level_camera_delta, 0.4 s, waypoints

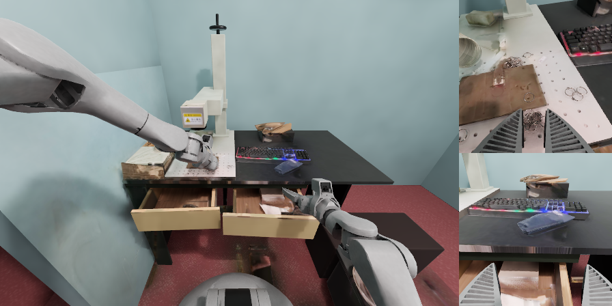R 297 501 544, 0 41 91, 100 0 0, 119. L -88 472 688, 11 70 71, 98 6 -21, 31. Base. Camera 510, 0 50 87, 100 0 0

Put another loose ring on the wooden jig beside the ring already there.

R500500500500500500500 L500510504500500500502 B500500500
